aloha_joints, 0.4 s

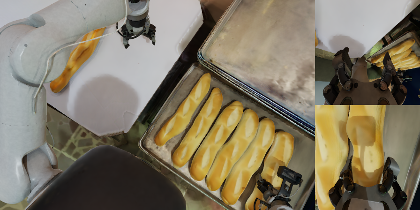R joints -69 17 45 -120 9 14 18, 376 -428 20, 57 6 -82, 11 -99 0, 94. L joints 135 74 -108 -57 -81 38 -75, 514 271 188, -10 -7 -99, 59 -81 0, 90. Camera 208 -10 890, 20 13 -97, 56 -83 0
[2.348, 1.292, -1.888, -0.991, -1.420, 0.669, -1.307, 0.75, -1.210, 0.305, 0.793, -2.096, 0.152, 0.239, 0.312, 0.78]

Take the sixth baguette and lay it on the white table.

[2.366, 1.334, -1.899, -0.938, -1.440, 0.723, -1.329, 0.75, -1.211, 0.305, 0.793, -2.096, 0.152, 0.240, 0.312, 0.77]
